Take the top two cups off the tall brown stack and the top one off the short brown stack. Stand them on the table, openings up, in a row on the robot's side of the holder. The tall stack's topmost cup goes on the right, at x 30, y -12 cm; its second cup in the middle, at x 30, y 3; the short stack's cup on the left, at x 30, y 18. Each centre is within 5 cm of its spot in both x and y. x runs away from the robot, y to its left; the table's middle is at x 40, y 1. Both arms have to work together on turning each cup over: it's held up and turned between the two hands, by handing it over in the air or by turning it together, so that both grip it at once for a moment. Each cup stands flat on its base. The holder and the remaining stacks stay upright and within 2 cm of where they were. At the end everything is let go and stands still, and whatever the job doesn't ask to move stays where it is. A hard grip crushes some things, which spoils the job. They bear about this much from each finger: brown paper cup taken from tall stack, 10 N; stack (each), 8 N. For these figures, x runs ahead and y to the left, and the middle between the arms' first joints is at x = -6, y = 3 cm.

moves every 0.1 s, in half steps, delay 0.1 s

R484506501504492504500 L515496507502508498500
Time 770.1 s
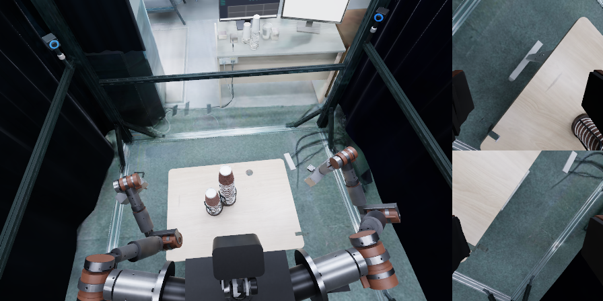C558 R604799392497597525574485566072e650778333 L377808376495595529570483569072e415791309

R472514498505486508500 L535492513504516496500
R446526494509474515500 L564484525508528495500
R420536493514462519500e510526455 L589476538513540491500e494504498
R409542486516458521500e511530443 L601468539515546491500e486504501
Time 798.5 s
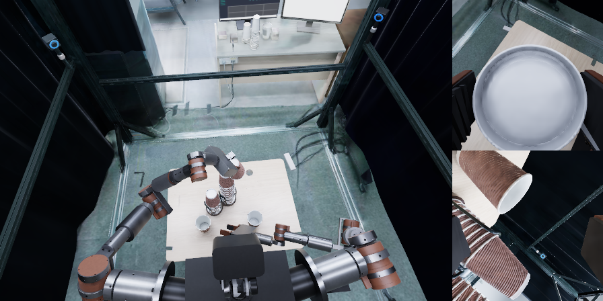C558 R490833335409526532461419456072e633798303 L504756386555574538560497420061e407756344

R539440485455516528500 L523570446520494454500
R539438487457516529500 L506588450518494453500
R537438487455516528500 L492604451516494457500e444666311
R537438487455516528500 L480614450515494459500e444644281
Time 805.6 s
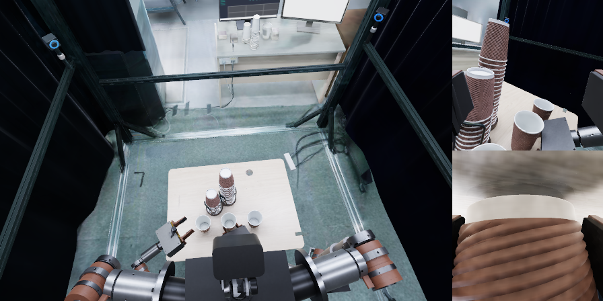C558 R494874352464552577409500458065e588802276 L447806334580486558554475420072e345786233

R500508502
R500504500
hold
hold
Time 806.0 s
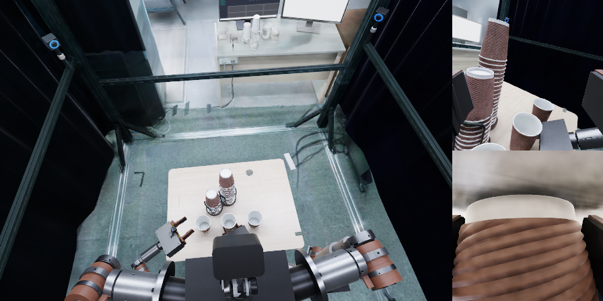C558 R494875352464552578409500458065e587802278 L447806334580486558554475419072e345786233

hold
hold
R500500500500500500507
R500500500500500500508
hold
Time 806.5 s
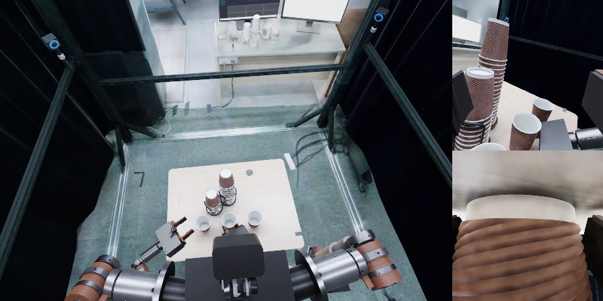C558 R494875352464552578409500458072e587802278 L447806334580486558554475419072e345786233

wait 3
R502500496
R502500494
R508500481
R515500469
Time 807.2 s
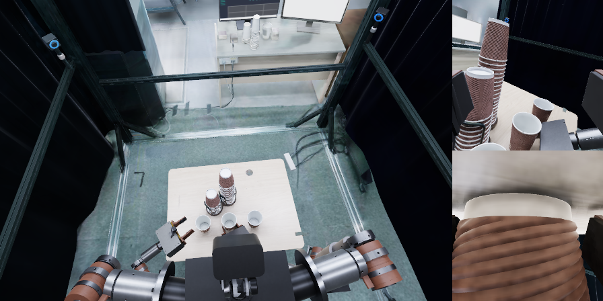C558 R495875350463551578409500458072e589802276 L447806334580486558554475419072e345786233

R519494459
R522486452e538504481
R524466450e546504480
R522446454
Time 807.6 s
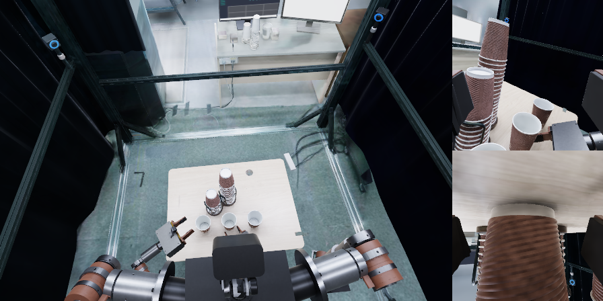C558 R499870341464551578409500458072e595802271 L447806334580486558554475419072e345786233

R517440459
R517442463
R512458473
R507474483
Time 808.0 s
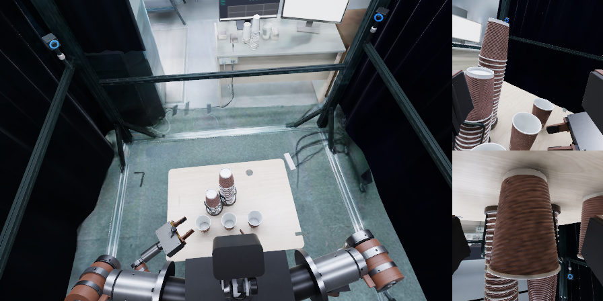C558 R502859334464551578409500458072e603802266 L447806334580486558554475419072e345786233

R505488492
Re503502508
Re501502510
hold
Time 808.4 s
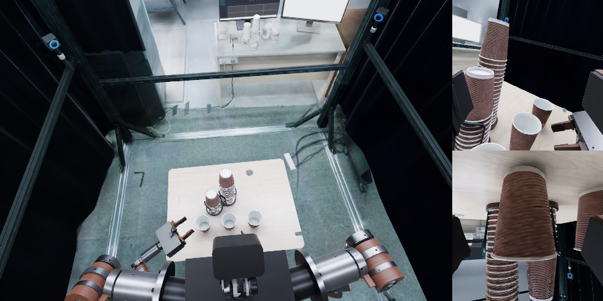C558 R503857332463551578409500458072e605802265 L447806334580486558554475419072e345786233

hold
hold
hold
hold
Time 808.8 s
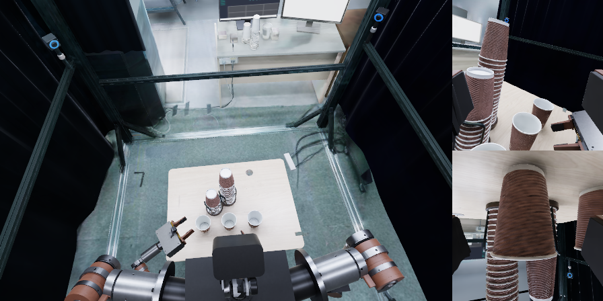C558 R503857332463551578409500458072e605802265 L447806334580486558554475419072e345786233

hold
hold
hold
hold
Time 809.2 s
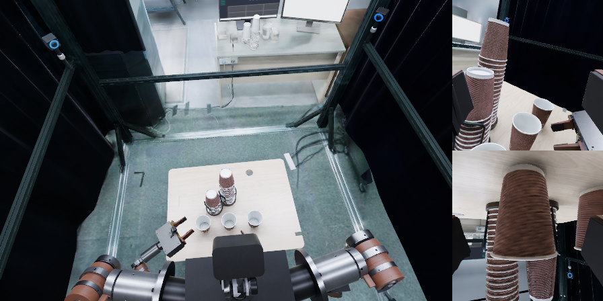C558 R503857332463551578409500458072e605802265 L447806334580486558554475419072e345786233

hold
hold
hold
hold
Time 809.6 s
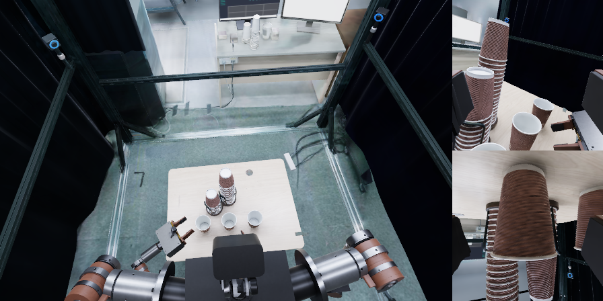C558 R503857332464551578409500458072e605802265 L447806334580486558554475419072e345786233

done
